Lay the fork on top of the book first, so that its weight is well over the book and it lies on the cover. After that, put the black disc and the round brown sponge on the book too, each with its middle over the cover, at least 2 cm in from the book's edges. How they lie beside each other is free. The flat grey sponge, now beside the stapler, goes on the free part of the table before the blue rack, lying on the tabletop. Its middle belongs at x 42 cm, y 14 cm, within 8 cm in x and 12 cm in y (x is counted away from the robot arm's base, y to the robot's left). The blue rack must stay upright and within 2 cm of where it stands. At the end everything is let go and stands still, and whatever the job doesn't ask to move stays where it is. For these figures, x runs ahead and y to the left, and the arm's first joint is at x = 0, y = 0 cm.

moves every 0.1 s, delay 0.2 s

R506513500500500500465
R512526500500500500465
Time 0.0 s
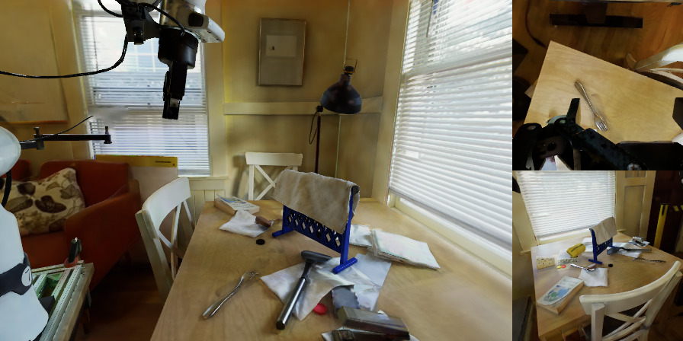C512 R453506385483598491459501591089e359439336

R518539500501497499468
R521546499501495499478
R523549498501493498487
R518537496501494498500
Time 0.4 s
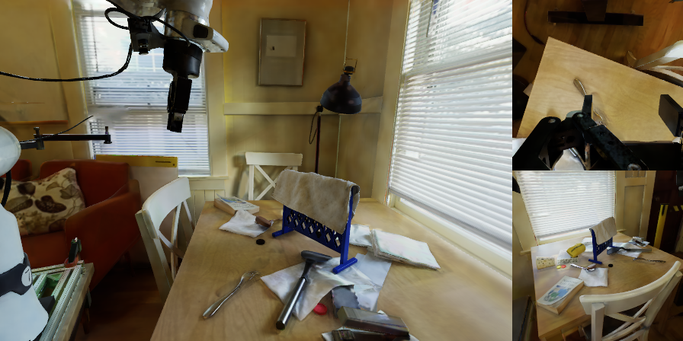C512 R457514386484598492458501591058e362439337

R518536496502492498500
R519536496502491497500
R521540496502490496500
R516533496502492497500
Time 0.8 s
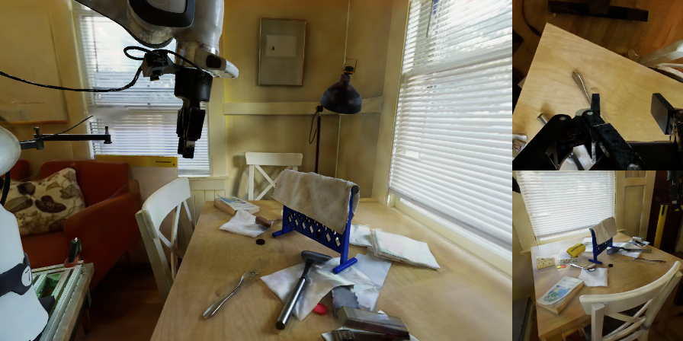C512 R462526387485599492452500588054e366437339

R517535497502491498500
R518537498502490497500
R521542498502489497500
R517535497501492497500
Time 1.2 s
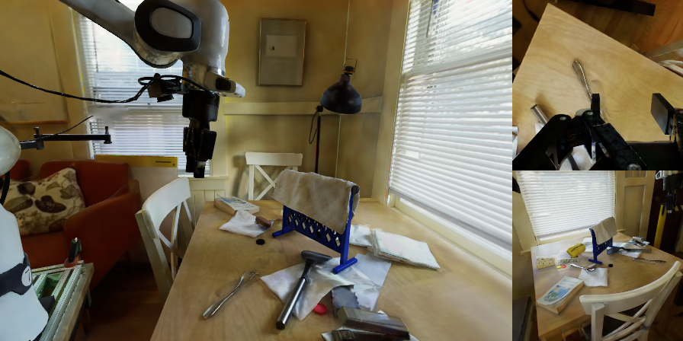C512 R467536386488599494446499584054e371436340

R517536498501491498500
R519537498502491497500
R521541499502489497500
R517534498502491497500
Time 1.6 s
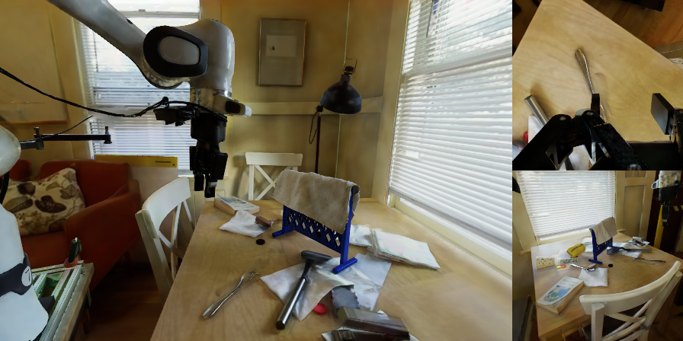C512 R472547386491599494439499579054e377436343

R517536498502491498500
R518538499502491497500
R521542499502490497500
R516534498501491498500
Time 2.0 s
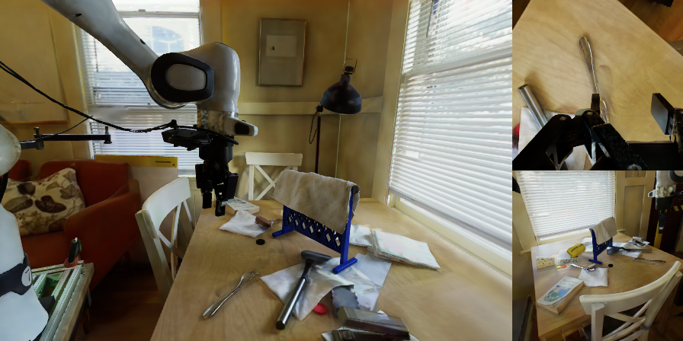C512 R477558386494600496433499574054e385435346

R516536498501491498500
R516539499502490497500
R518543499502489496500
R513536499502491497500
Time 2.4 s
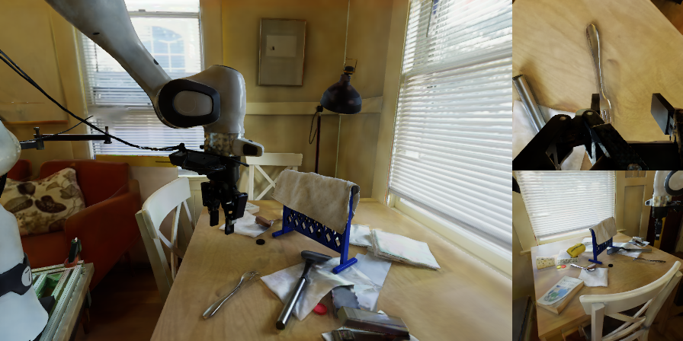C512 R481569386496600498427499569054e394436349

R510537499501493498500
R508535499501494499500
R507534499501495499500
R506531499501495499500
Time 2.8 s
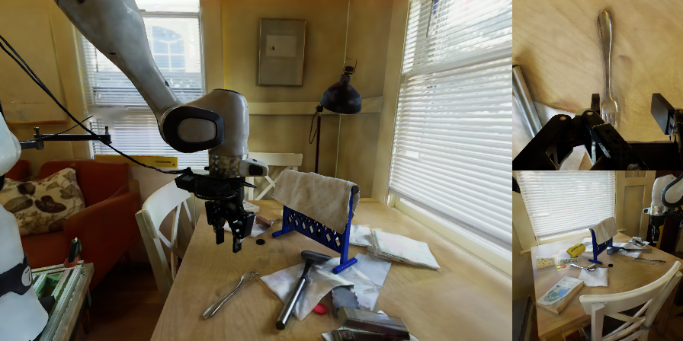C512 R484581386498600498423500563054e403438353

R505525500502496499500
R505520500502498499500
R504516500
R504513499
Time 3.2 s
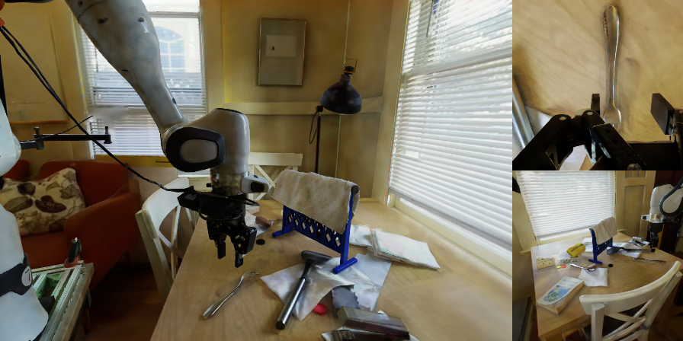C512 R485589386499600499420500561054e410440356

R504511499
R504510499
R504509499
R504510499
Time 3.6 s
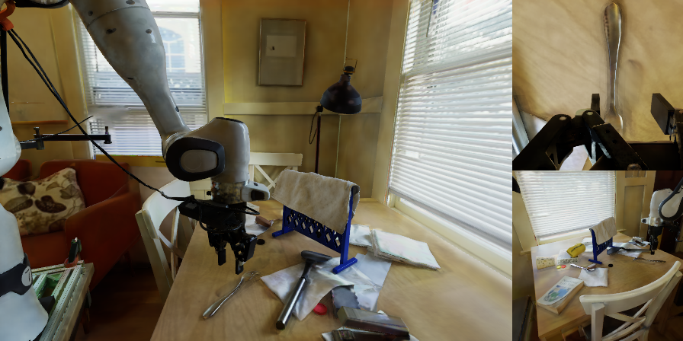C512 R485593386499600499420500561054e413442357

R504508499
R504505499
R504502499
R505500500
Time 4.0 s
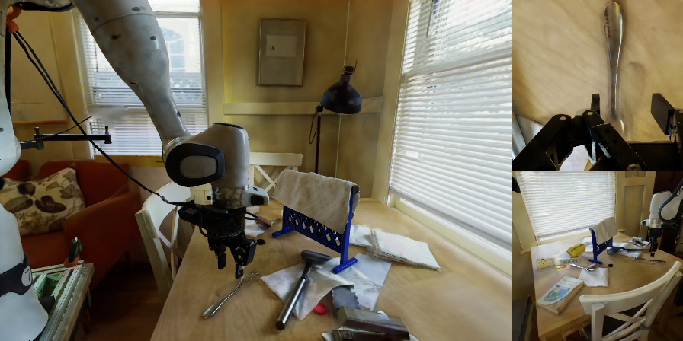C512 R485596386499600499420500561054e415443358

R505499500
R505499500
R504499499
R503500499
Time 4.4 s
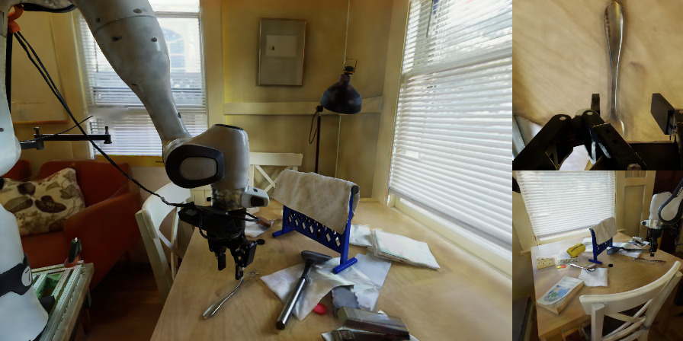C512 R485596386499600500420500560054e415443358

hold
hold
hold
hold
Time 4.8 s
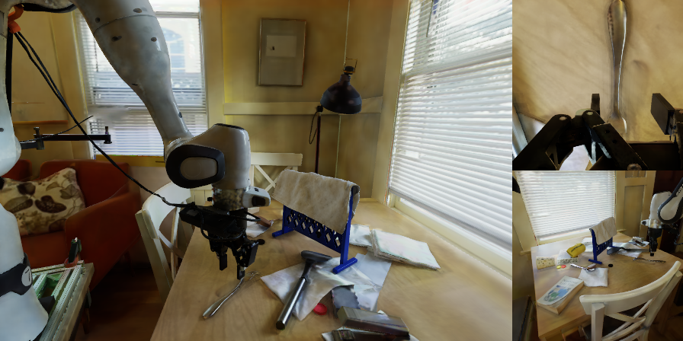C512 R486595386500600500420500560054e416443358

R501507500
R501513500
R501519499
R501523499
R502518500
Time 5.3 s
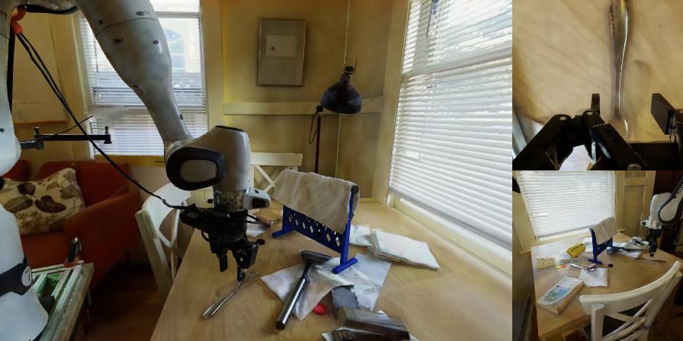C512 R486598386500600500420500560054e418444359

R502516500
R502514501
R501512501
R501510501
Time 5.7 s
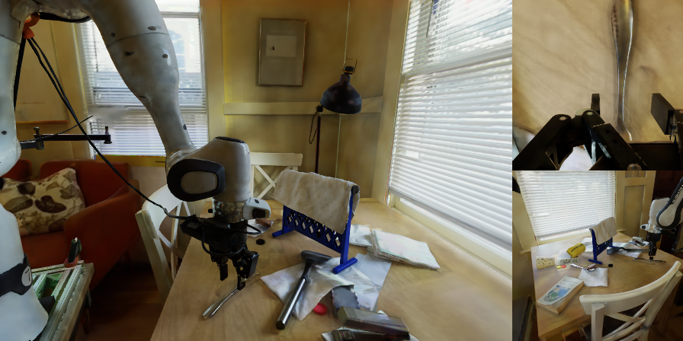C512 R486603385500600500420500560054e422447361

R500509501
R500509501
R500509501
R500509501
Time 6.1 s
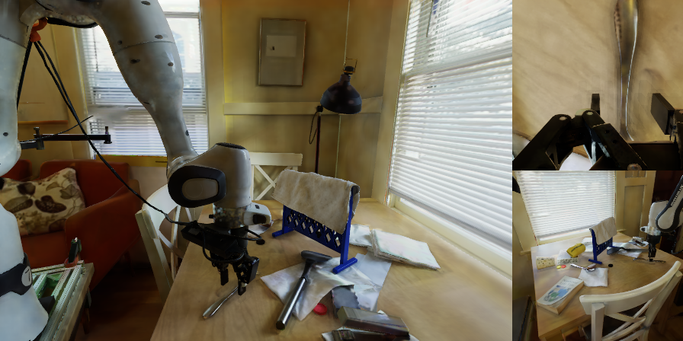C512 R486606385500600500420500560054e424448362

R500506501
R500504502
R500501502
R500500502
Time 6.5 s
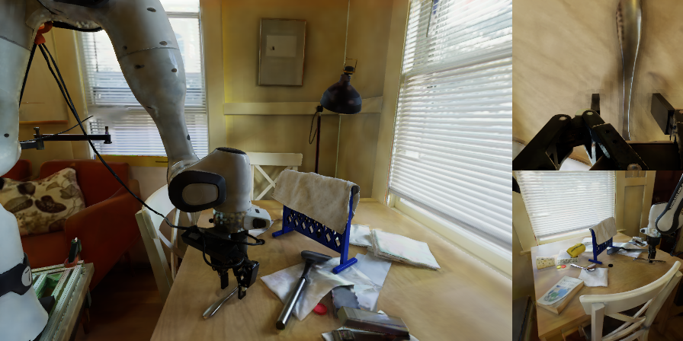C512 R486608385500600499420500560054e426450363

R499500502
R499500502
R499500502
R499500502
hold
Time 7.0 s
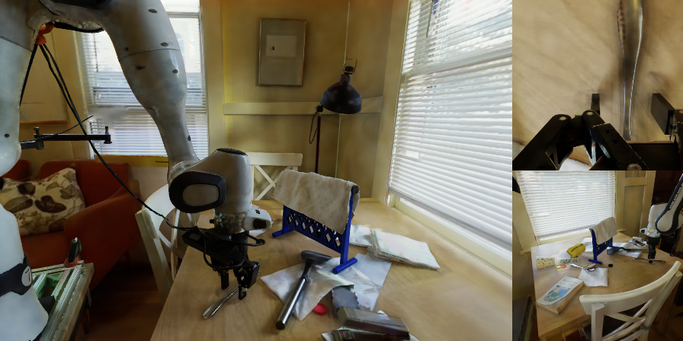C512 R486609385500600500420500560054e426450363

hold
hold
hold
R500500500500500500460
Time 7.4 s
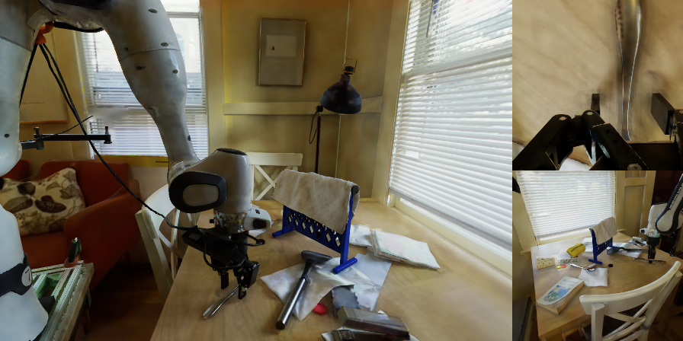C512 R486609386499600500420500560054e427450363

R500500499500500500460
R500500499500500500460
R500500500500500500460
R499500500500499500468
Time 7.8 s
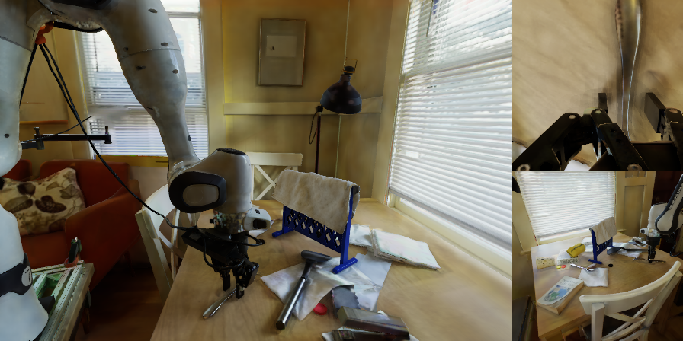C512 R486609386499600500420500560033e427450363

R499500500500499500477
R500500500500500500486
R500500500500500500492
R500500500500500500492
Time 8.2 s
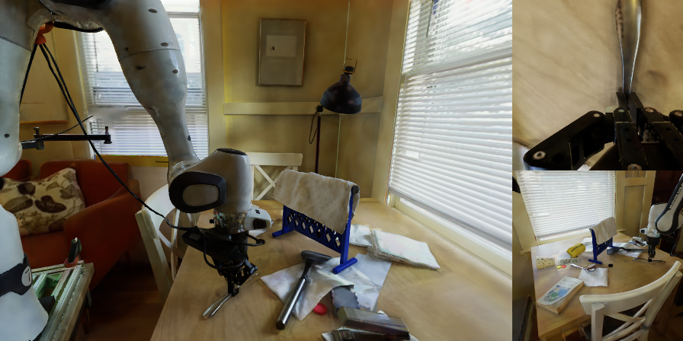C512 R486609386499600500420500560008e426450363

R500500500500500500492
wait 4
R500486501
R499472502
R499453507
R496437512499498500492
R493436524499495500492
R491441533499493500492
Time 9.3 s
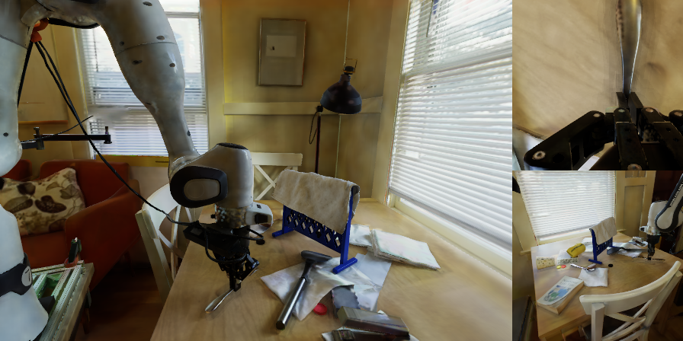C512 R488602387500600501420500559008e422447361

R489459541499490499492
R489475545499488499493
R490487543498488499493
R492493543498487500493
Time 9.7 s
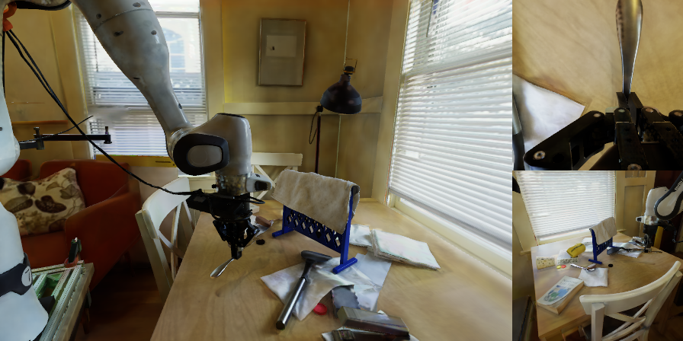C512 R487588399503600503414501551008e413442360

R494496543498487500493
R496498545498486500493
R498500533497489500493
R499500534497489500493
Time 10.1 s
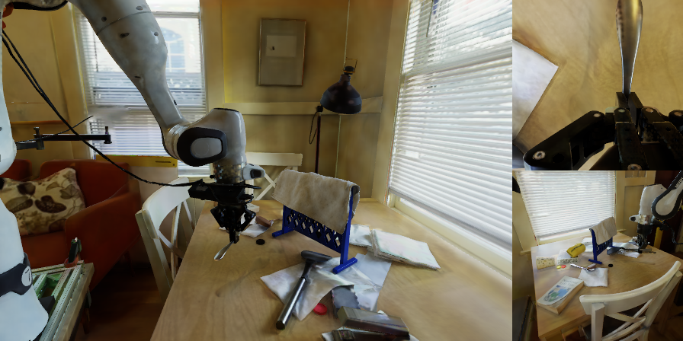C512 R485586413504600505408502539008e412442362

R499500536497488499493
R499500542497486499493
R499500533497488500493
R499500535497488500493
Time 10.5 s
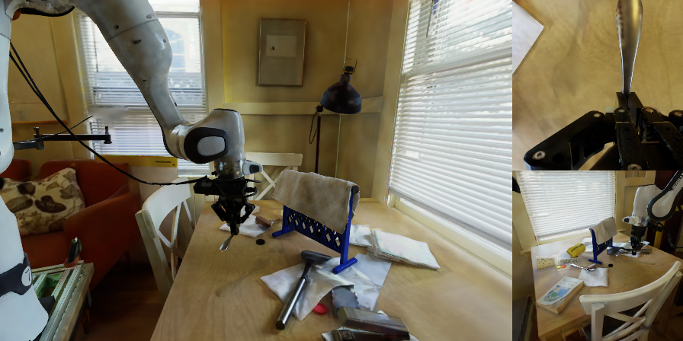C512 R485586425506600505404504528008e414444366

R500500536498487499493
R499500542498486499493
R499500533497489499493
R499501535497488499493
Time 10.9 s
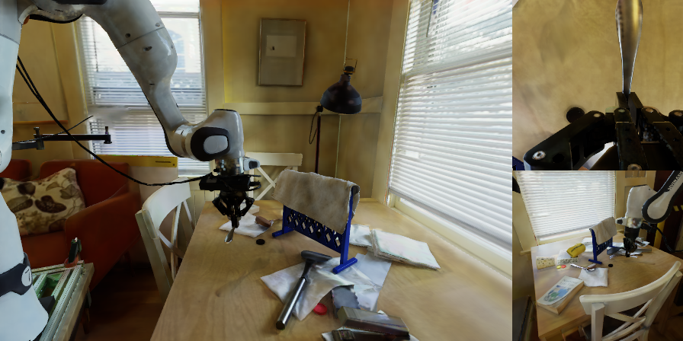C512 R484586436507600507401505516008e416446370

R499501537497487499493
R499501543497485498493
R500501534497489499493
R500501536497488499493
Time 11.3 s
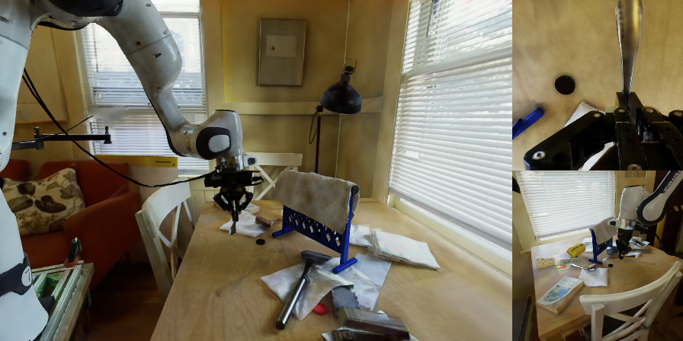C512 R484586448508599509400507504008e418449374

R500501537497487499493
R500501543497485498493
R500501534497489498493
R500502536497489498493
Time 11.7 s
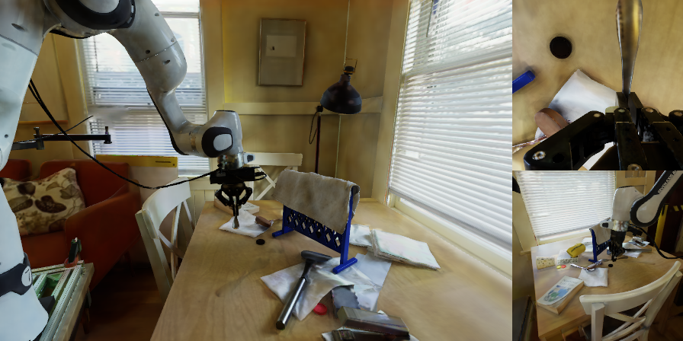C512 R483585459508599511401509492008e420452378

R500502538497487498493
R500501543497485498493
R500501534497489498493
R501502536497488498493
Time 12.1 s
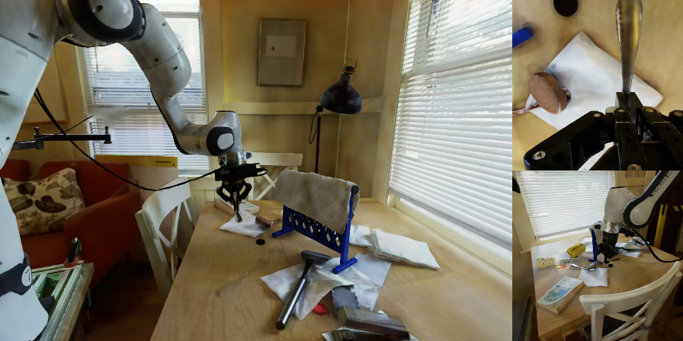C512 R482585471508599512403511480008e423456382

R501502539497487497493
R500502544497486497493
R500502535497489498493
R500503537497488498493
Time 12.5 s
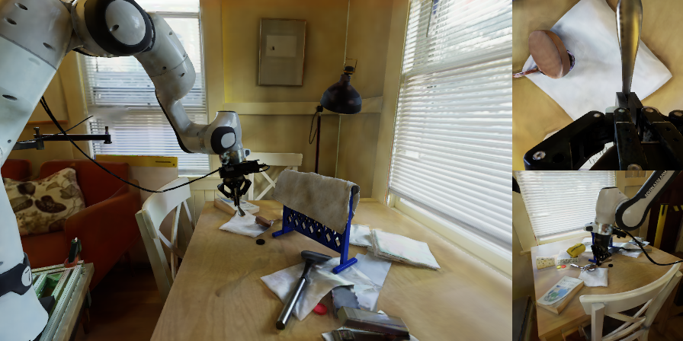C512 R482585482509599514406513469008e425460387

R501503540497487497493
R501503545497486497493
R501503536497489497493
R500504538497488497493
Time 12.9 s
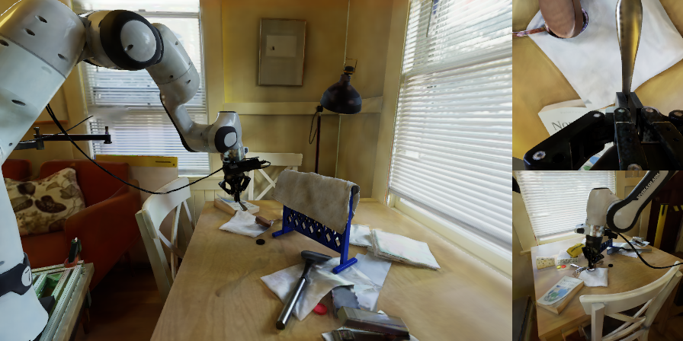C512 R482585493508598516410515458008e427465391

R501504541497487497493
R501503546497486496493
R501503537497489497493
R500505539497491497493
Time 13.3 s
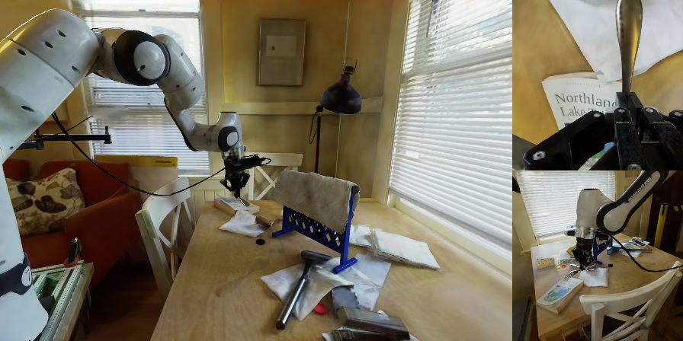C512 R481585505508598518416516448008e428472397

R500506542496492497493
R500507546496492497493
R500506538497494497493
R501513535497496497493
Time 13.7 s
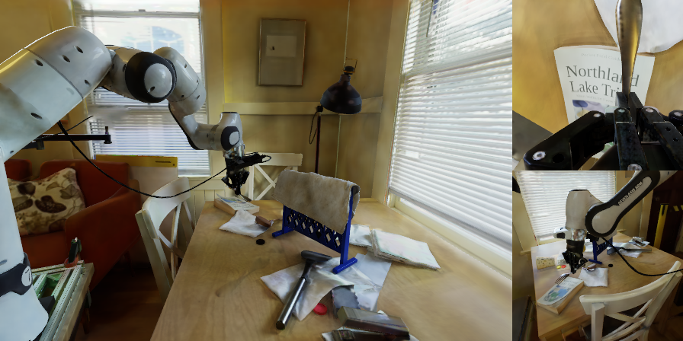C512 R481585516507598518421517441008e429480402

R502517529497498497493
R502519526497499497493
R502518523497499497493
R502514518497499497493
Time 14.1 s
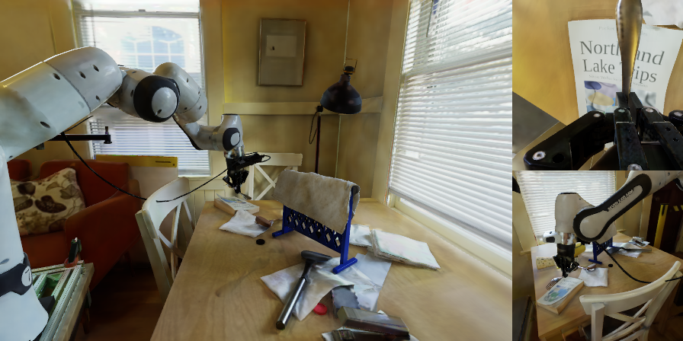C512 R480588525507598519423517439008e428490408

R502513513496499497493
R501511508496499497493
R501511506496499497493
R500511504496499496493
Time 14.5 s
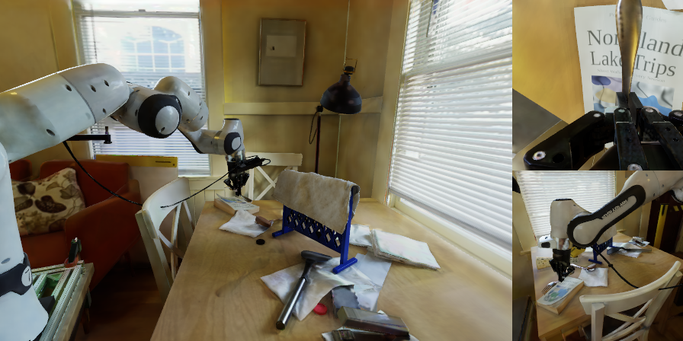C512 R481592529506598519423517439008e428498411

R499512503496499496493
R498512503496499496493
R498510502496499496493
R499506501496499496493
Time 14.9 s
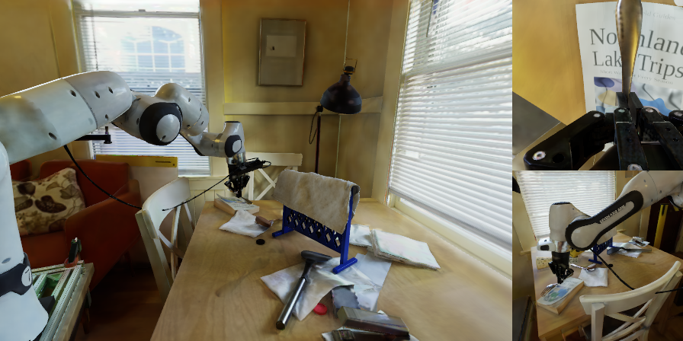C512 R481595530506598520423517439008e428502412

R499504500496499496493
R500502499496499496493
R499501499496499496493
R499501499496499496493
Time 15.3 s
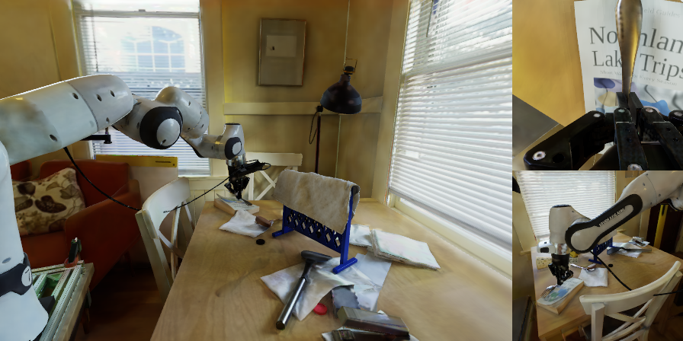C512 R481596531506598520423517439008e427504413

R498501499497499497493
R499501500498500498493
hold
R502501499
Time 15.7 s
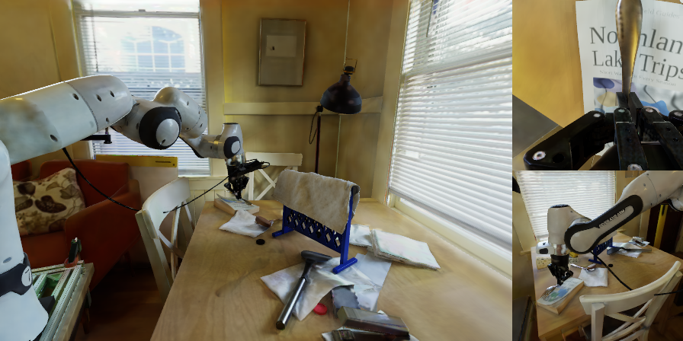C512 R480596531509598517424518437008e426504414

R502501499
hold
hold
hold
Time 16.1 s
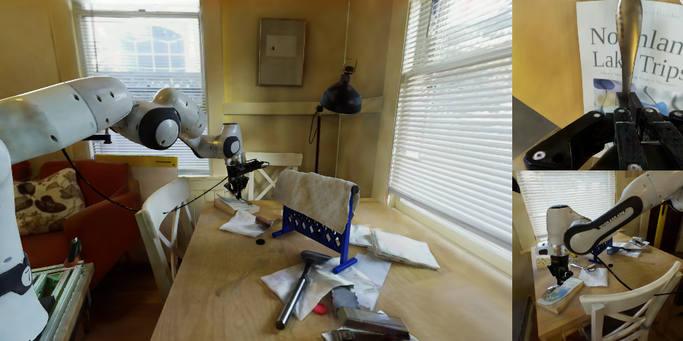C512 R481596531509598516424518437008e426505414

hold
R499499500500500500515
R499499500500500500515
R499499500500500500514
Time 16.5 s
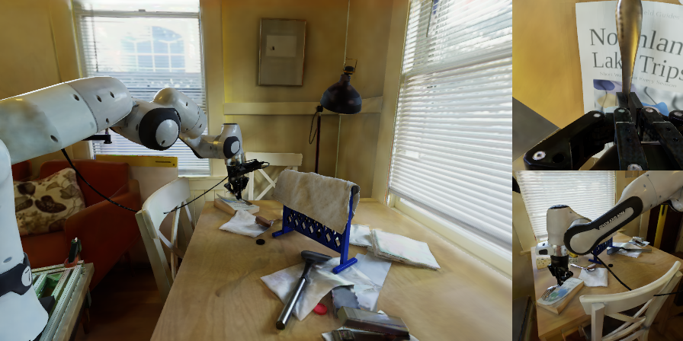C512 R481596531509598516424518438008e426505414

R499500500500500500505
hold
hold
hold
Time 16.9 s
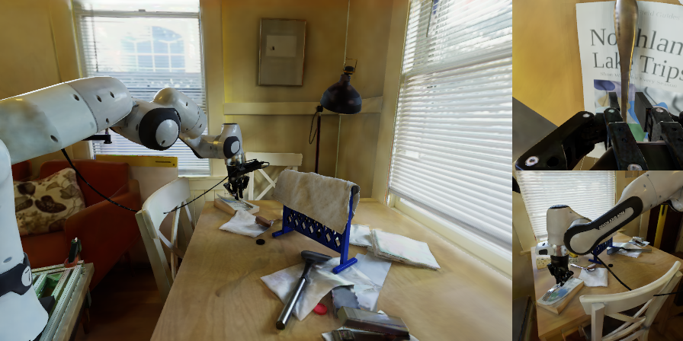C512 R481596531510598516424518438022e426505414

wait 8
R500487495500500501532
R501474491500500501532
R504468477500504502529
R505466463500508503520
R504473459500509503512
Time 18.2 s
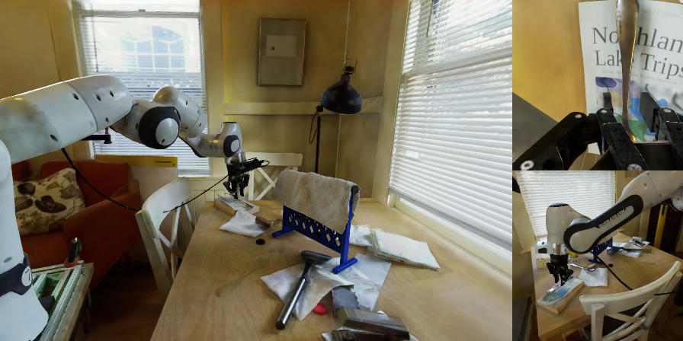C512 R482592530510598517423518439043e427501413

R502483452501512504500
R500492447502514505500
R498498443502515506500
R497499451502512505500
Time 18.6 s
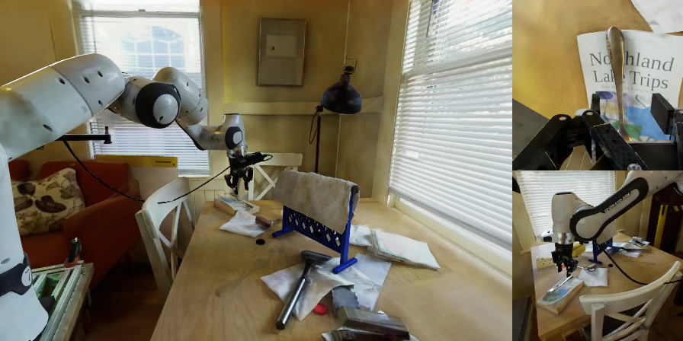C512 R485586520510598516416517448054e429489407

R498498450502513504500
R498496450502514504500
R499496446503516504500
R500495454503513504500
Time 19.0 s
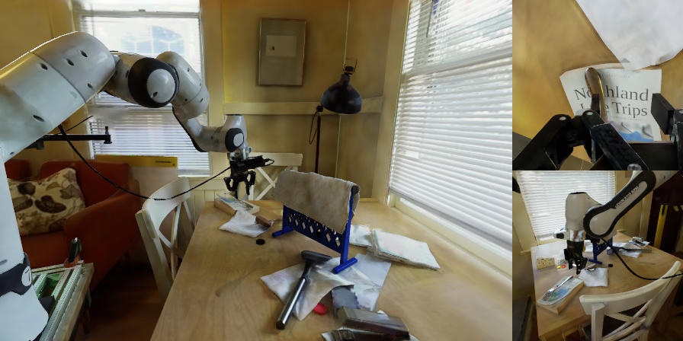C512 R486588508508598516410514459054e430478400

R502495452503514503500
R503496450503515503500
R504496447503516503500
R503496456502513503500
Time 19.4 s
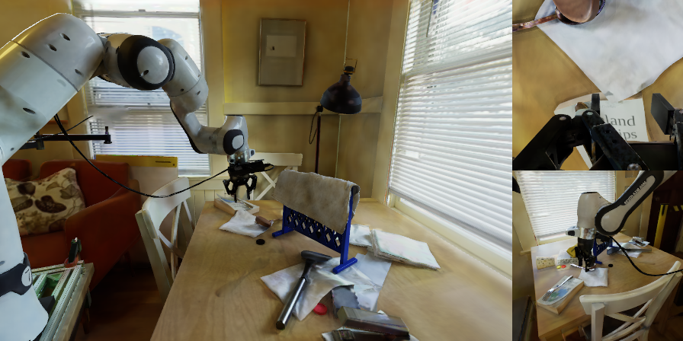C512 R487588496507598516405511472054e430471394

R504495455503514503500
R504494454503515503500
R505495449503517503500
R504494457503514502500
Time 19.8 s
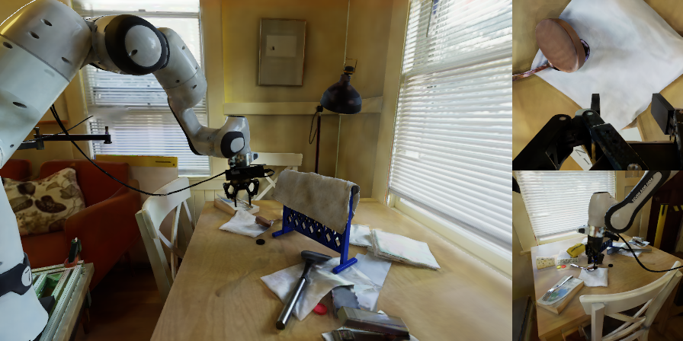C512 R488589483505599516401508486054e430465388

R505494456503513502500
R505494455503513502500
R506495451503514502500
R505494459503512501500
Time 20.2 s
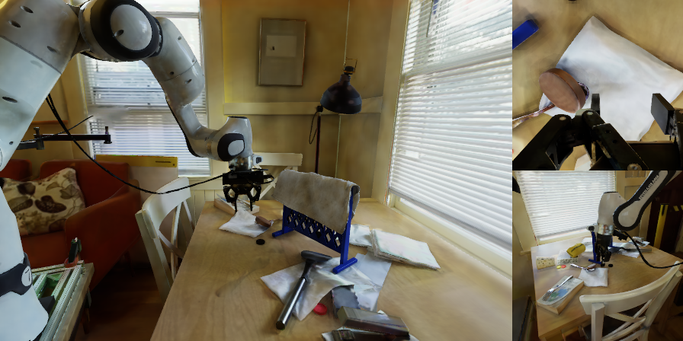C512 R489590471504599516400505499054e429460382

R508496458503508500500
R510499458503505500500
R512501460503503500500
R518507467
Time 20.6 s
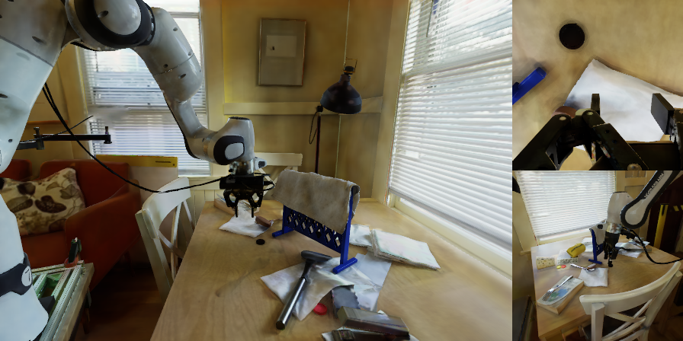C512 R491591459504599516400503509054e428457377

R520510476
R521512485
R520513491503499499500
R519514497503499499500
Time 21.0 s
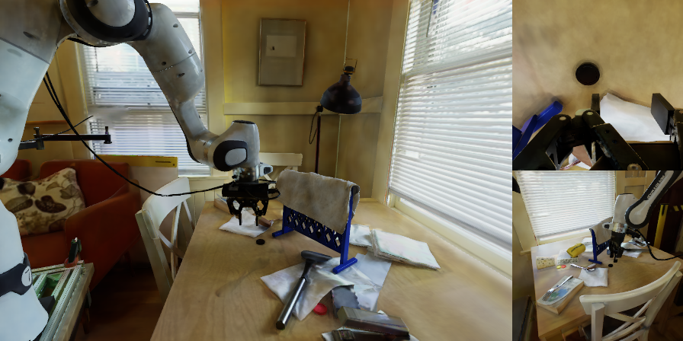C512 R496593449504599516401502511054e430457374

R519513501503499499500
R519511504503499499500
R520509505503499498500
R520508505502499498500
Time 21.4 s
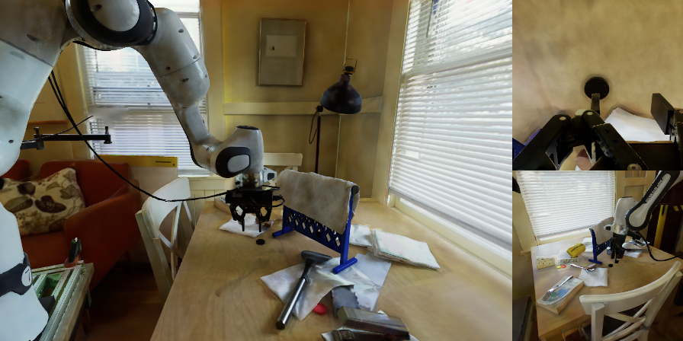C512 R498597447504599516401502511054e433458374

R520508505
R520508504
R518507504
R516505504
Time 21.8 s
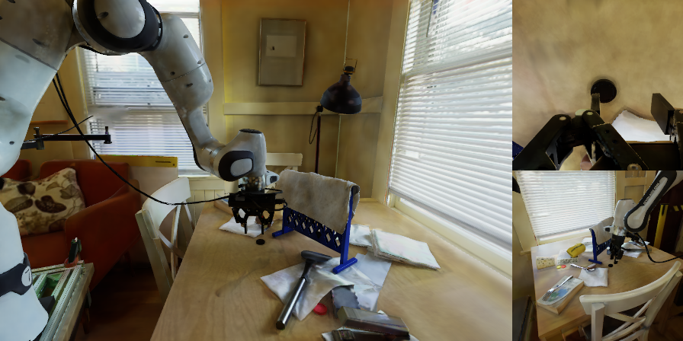C512 R500599447504599517401502511054e435460375

R514503504
R513501504502499498500
R512500503502499498500
R512500503
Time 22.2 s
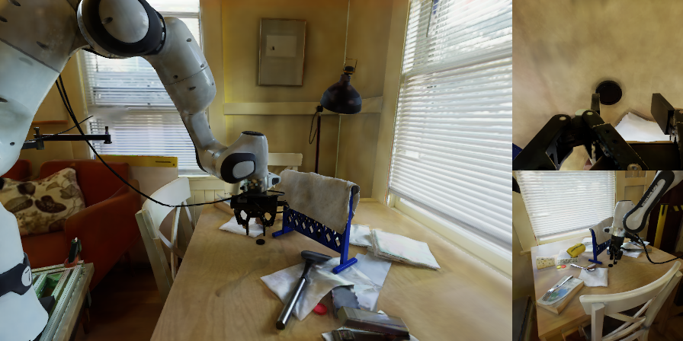C512 R501601447504599517401502511054e436462375

R510501502
R507501502
R503501502
hold
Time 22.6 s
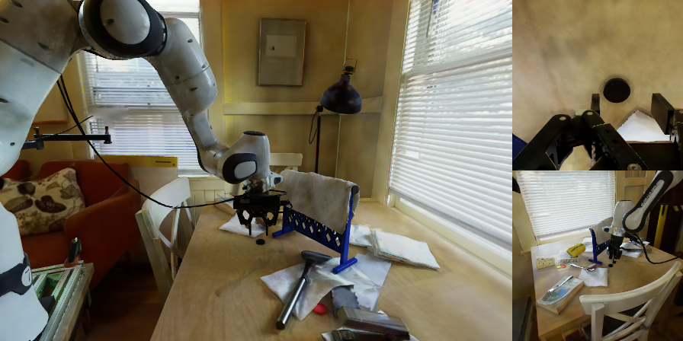C512 R504601448505598518401504510054e436462375

hold
hold
hold
hold
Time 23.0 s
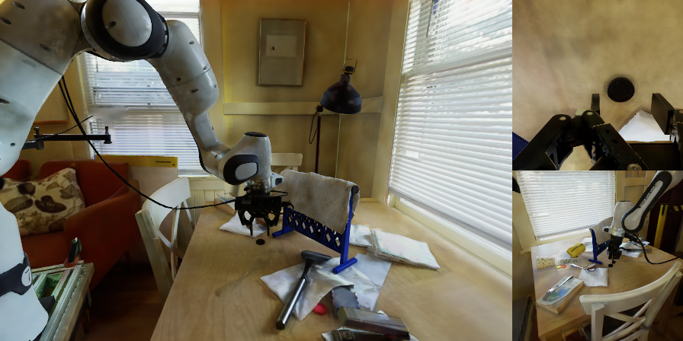C512 R504601448505598518401503510055e437463375

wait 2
R500505502
R500510503
R501510502
R502513503
R503513503
R504513503
